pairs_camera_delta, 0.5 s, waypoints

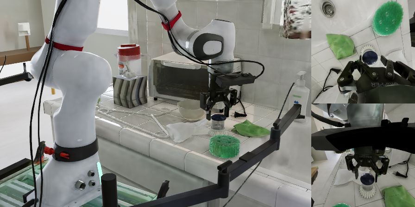R 226 50 1279, 0 95 32, -92 13 -38, 75. Camera 529, -1 -95 -32

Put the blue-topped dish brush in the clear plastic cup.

position x=+4 y=+4 z=+4 rotation rx=+0.1 ry=+0.0 rz=+0.0 grip=-45
